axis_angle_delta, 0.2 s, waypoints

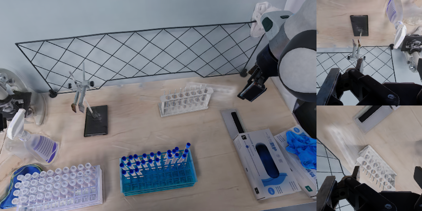R 463 -254 284, 22 9 -97, -78 61 -12, 88. L 351 357 402, 50 0 -86, 0 100 0, 88. Camera 135 48 735, 54 -7 -84, -13 -99 0

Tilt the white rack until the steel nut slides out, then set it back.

right position: 5.7 4.6 -3.5; rotation: -0.19 0.23 0.95 21.8
